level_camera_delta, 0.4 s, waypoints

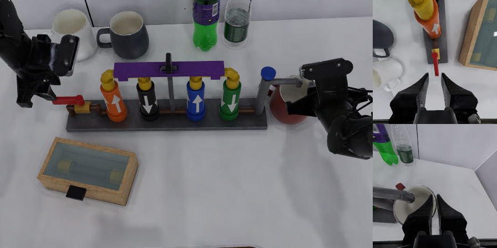R 252 627 450, 3 55 83, 98 -19 9, 8. L -278 607 440, 9 99 11, -10 12 -99, 27. Camera 719, -1 86 51, 100 2 0

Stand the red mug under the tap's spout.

R499502498498500500511 L500500500500500500501
